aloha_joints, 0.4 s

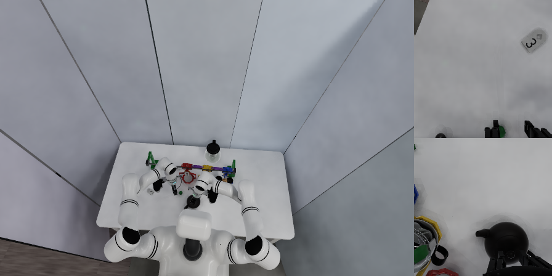R joints 74 112 -143 -61 69 65 -183, 313 34 81, 5 17 -98, -96 28 0, 26. L joints -62 -97 140 51 -73 -70 208, 372 159 59, 0 0 -100, 93 37 0, 39. Camera -103 -35 1409, 54 1 -84, 6 -100 3
[-1.087, -1.700, 2.445, 0.893, -1.279, -1.225, 3.627, 0.67, 1.300, 1.953, -2.491, -1.062, 1.196, 1.133, -3.192, 0.45]

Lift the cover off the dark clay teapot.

[-1.087, -1.700, 2.445, 0.893, -1.279, -1.225, 3.627, 0.69, 1.317, 1.965, -2.541, -1.018, 1.236, 1.083, -3.199, 0.38]
